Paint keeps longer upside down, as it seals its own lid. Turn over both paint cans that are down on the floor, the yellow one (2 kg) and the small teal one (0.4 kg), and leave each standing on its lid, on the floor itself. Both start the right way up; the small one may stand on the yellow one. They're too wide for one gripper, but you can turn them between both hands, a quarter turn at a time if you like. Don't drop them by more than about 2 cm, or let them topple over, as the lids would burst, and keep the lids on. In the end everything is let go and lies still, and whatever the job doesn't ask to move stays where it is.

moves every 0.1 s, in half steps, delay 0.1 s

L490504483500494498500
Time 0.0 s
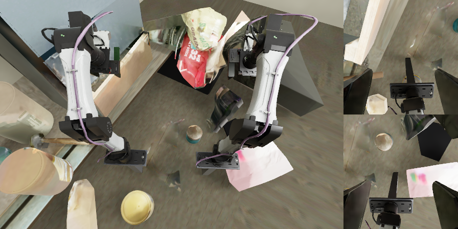C563 R569639365502588548600499498087 L434638369502587550600501495087

L478508465500488498500
L469512442502480496500
L461504427506476497500
L463502423508476497500
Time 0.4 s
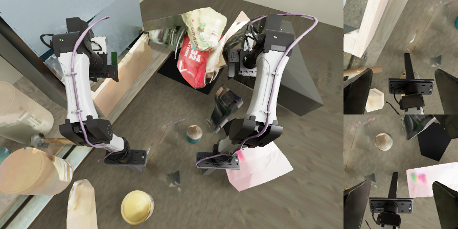C563 R569639365502588548600499498087 L430642364499589546600500503087

L467506425508478497500
L471516426506480497500
L471520426504480497500
L480512447506488499500
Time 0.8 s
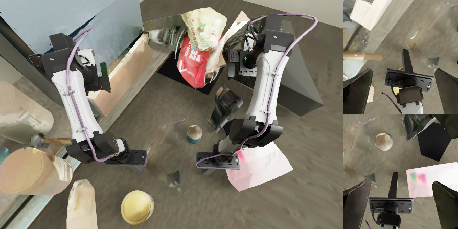C563 R569639365502588548600499498087 L423644350492588546598499519087

L482514447506488499500
L481520443504486498500
L474528430504480498500
L474526428504478500500
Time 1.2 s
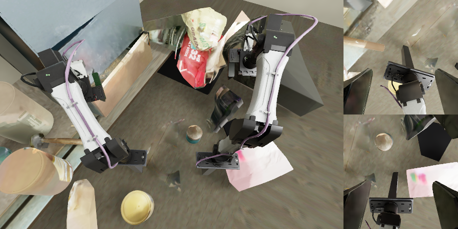C563 R569639365502588548600499498087 L418648340486588545594498533087

L474528430504478500500
L477526441504482500500
L475528441502482500500
L473528440502482500500
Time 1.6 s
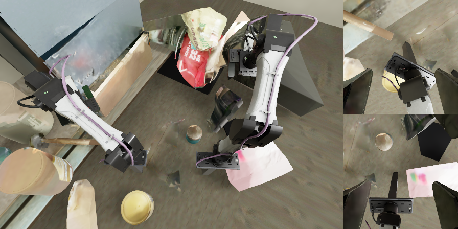C563 R569639365502588548600499498087 L412653328478589541586498551087

L473524444502482500500
L475522443502482500500
L475522441502480498500
L475522443502480498500
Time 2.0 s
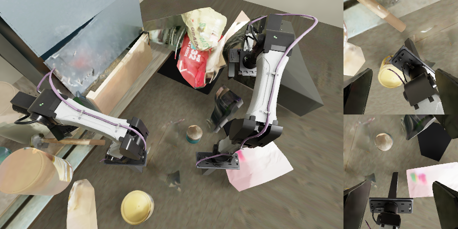C563 R569639365502588548600499498087 L407658316472590534575498566087

L479522439502480496500
L480520435502480496500
L480520435503480494500
L484520434503480492500
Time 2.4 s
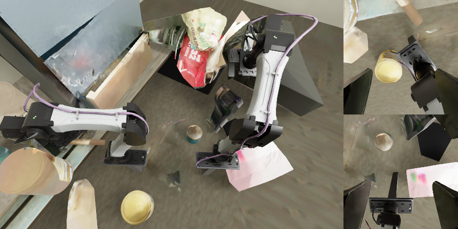C563 R569639365502588548600499498087 L403661304468591527561498579087

L488518432503480492500
L492516433503478492500
L496516431503478492500
L501512428503478492500
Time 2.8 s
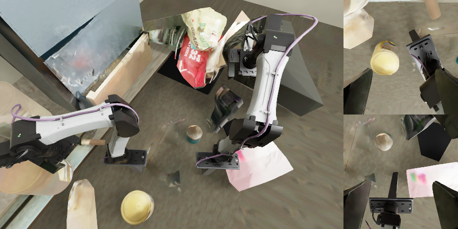C563 R569639365502588548600499498087 L400665291471593522546494588087

L503510426503476492500
L507508422503476490500
L508504418501476490500
L510500417499476490500
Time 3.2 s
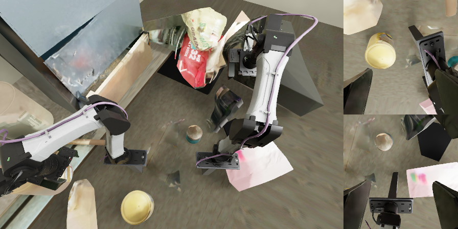C563 R569639365502588548600499498087 L401669279473594520530489595087

L516502415499476488500
L523506414498474486500
L527506415498474484500
L528514417498474482500
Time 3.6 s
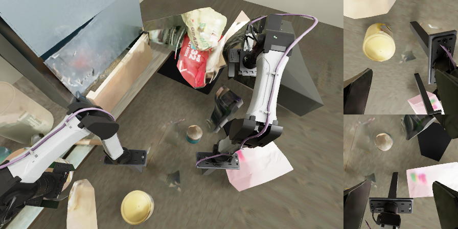C563 R569639365502588548600499498087 L403672265477596517513485598087

L528518417500474482500
L530522421500474480500
L532528423503472478500
L531534425503472476500
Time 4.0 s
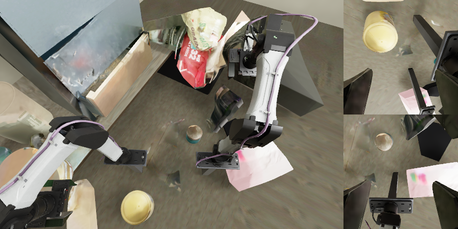C563 R569639365502588548600499498087 L406677253483597516497483599087

L531538429503470476500
L532544433503470474500
L532548437503470474500
L534550440505470472500
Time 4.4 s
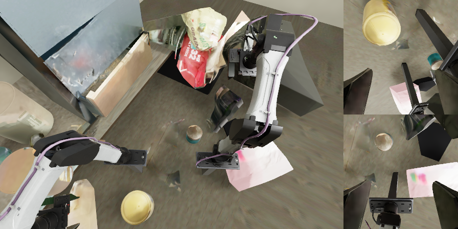C563 R569639365502588548600499498087 L409686242491598518482481596087

L533556446506470470500
L534562450506470470500
L536564454508470471500
L528540467505478476500
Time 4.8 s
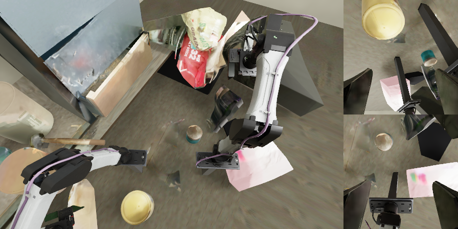C563 R569639365502588548600499498087 L413697234501598521467480592087

L530542471505478476500
L529546475505476474500
L534562472510474471500
L533550480509478475500
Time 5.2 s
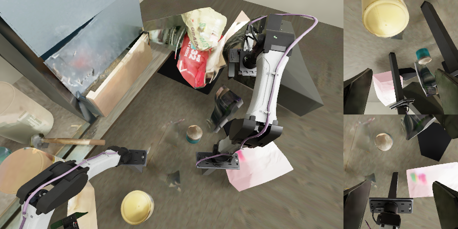C563 R569639365502588548600499498087 L415706229507597524456482588087

L534552484509478475500
L534552488507478473500
L536566484510476469500
L533556492511480473500
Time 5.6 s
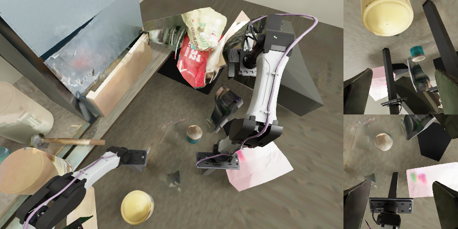C563 R569639365502588548600499498087 L418717226514595529445483582087

L537556496511480473500
L536556498512480471500
L539566497512478469500
L538556503512480471500
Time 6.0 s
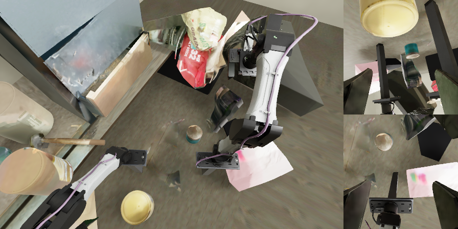C563 R569639365502588548600499498087 L421729225521592534436486576087

L541556511514480471500
L541556513514480469500
L543566511514478469500
L540556517516482472500
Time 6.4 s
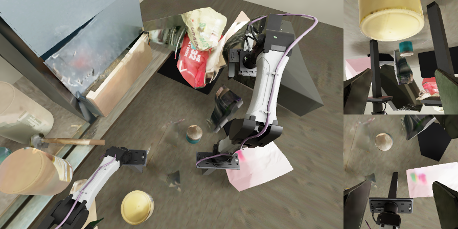C563 R569639365502588548600499498087 L424741224526588539428491569087

L541554523516482472500
L541552523516484472500
L541554523516484472500
L541550529517486474500
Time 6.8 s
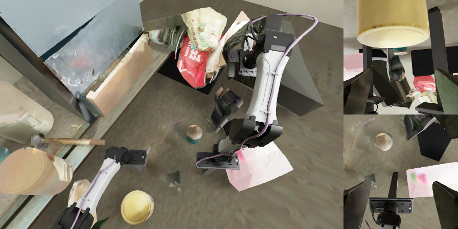C563 R569639365502588548600499498087 L428753225530585544422496562087

L539538531517488476500
L535522528517492480500
L529512524516494484500
L529506526518494486500
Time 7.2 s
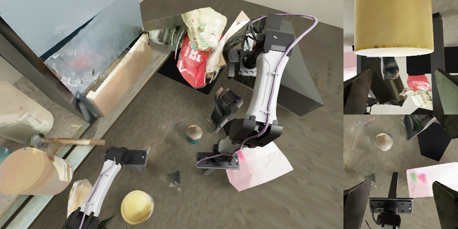C563 R569639365502588548600499498087 L431762226533582547418499557087

L527504527518496486500
L528500532520496486500
L528498532520498486500
L526496531520498486500
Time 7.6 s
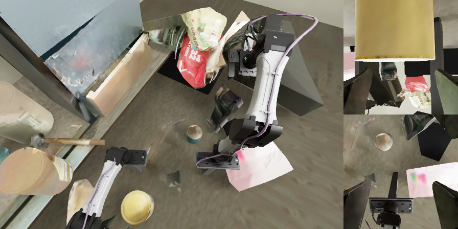C563 R569639365502588548600499498087 L431766226533581548417500556087

L528494532520498486500
L526488531520498486500
L526484531520498486500
L525480529520498486500
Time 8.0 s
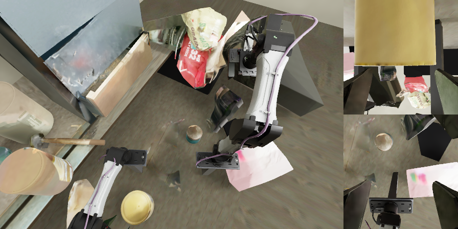C563 R569639365502588548600499498087 L432769227533581549416501555087

L523478529520498488500
L522476533522500489500
L524476535522500489500
L522476535522500489500
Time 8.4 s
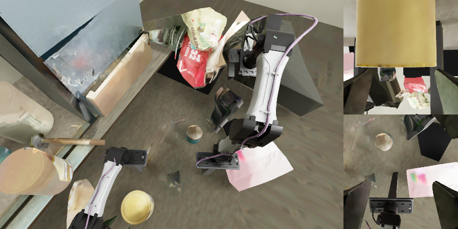C563 R569639365502588548600499498087 L433769226533581549416502554087

L516476530519500490500
L509476521515500494500
L504478515511500495500
L503484510508500499500
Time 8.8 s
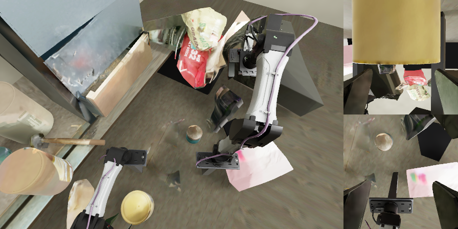C563 R569639365502588548600499498087 L435768229536576554416502554087

L500490504
L500496502
hold
hold
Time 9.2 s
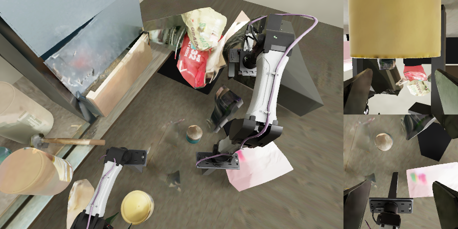C563 R569639365502588548600499498087 L435766230537574556416501554087

hold
L498524482493504505500
L496546465487508510500
L498564464485508510500
L500576470485506510500
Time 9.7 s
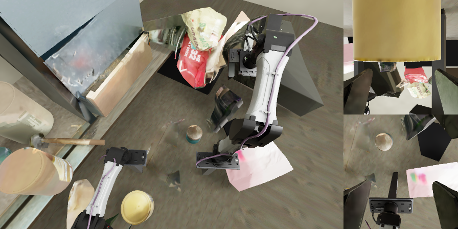C563 R569639365502588548600499498087 L435768228537576554417501555087

L504582480485504508500
L506582485485504506500
L513562494485506504500
L516546498488506503500
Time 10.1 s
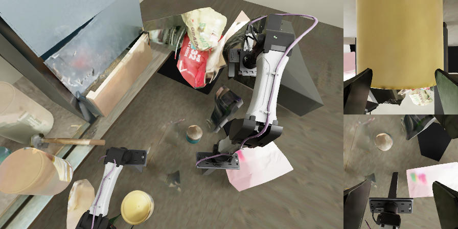C563 R569639365502588548600499498087 L436778228535578552417501556087

L525524509494510499500
L530506520502512498500
L537496531509514493500
L544492538515518490500
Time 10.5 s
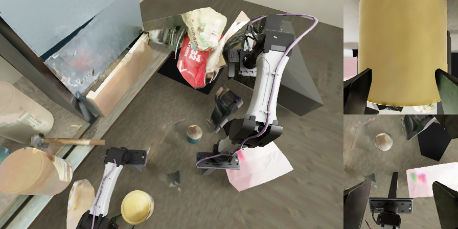C563 R569639365502588548600499498087 L437782229536580548418503557087

L551490544520520486500
L558488551524524483500
L562488554527526479500
L564486552527528477500
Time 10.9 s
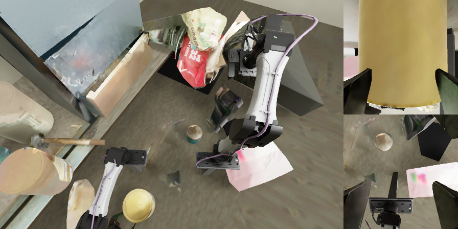C563 R569639365502588548600499498087 L439782232538579549420502560088

L566486554529528475500
L570488557529530473500
L573490561532534472500
L575490564532536472500
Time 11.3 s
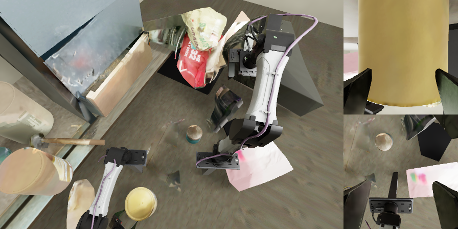C563 R569639365502588548600499498087 L442782234543576550422503562088

L577492564532538472500
L575494562530538471500
L572494555527536473500
L569496547523536477500
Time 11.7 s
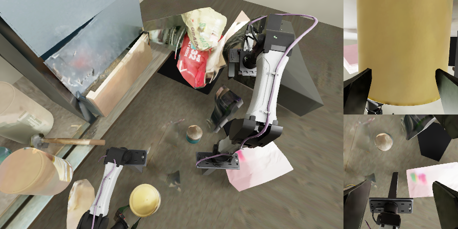C563 R569639365502588548600499498087 L447782240552568551427504568088

L565498542521534478500
L564498538519534480500
L564500536516534482500
L564502536514534482500
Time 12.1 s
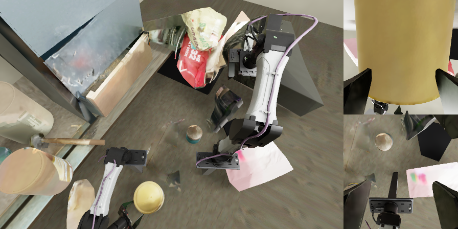C563 R569639365502588548600499498087 L452782245560562551433504574088

L564504534512534483500
L563504530510534485500
L561504528508532487500
L560504523506532487500
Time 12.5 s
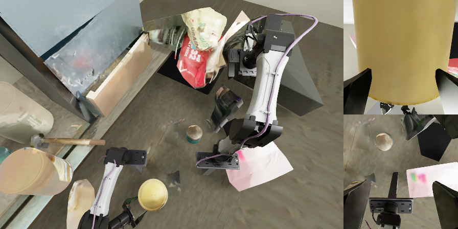C563 R569639365502588548600499498087 L457782250567558547440504580088

L556504519503530488500
L555504515501530490500
L555502513499530492500
L555502511497528492500
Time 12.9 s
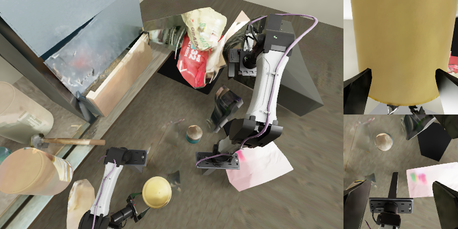C563 R569639365502588548600499498087 L462783254573554542448503585088

L552500506495528493500
L548498500493526493500
L547496498493528495500
L545496493493526495500
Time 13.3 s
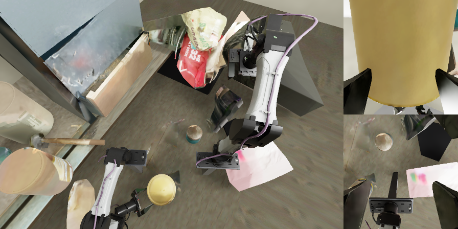C563 R569639365502588548600499498087 L468783259577553536456502590088

L545494491491528495500
L544494489491528493500
L542492487489528493500
L542490483489528493500
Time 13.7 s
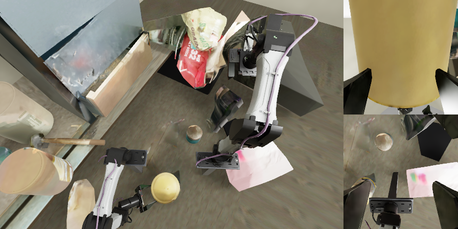C563 R569639365502588548600499498087 L473784263580553530464501593088

L541486495491524491500
L540482503493522491500
L526472521499510490500
L512464538507502491500
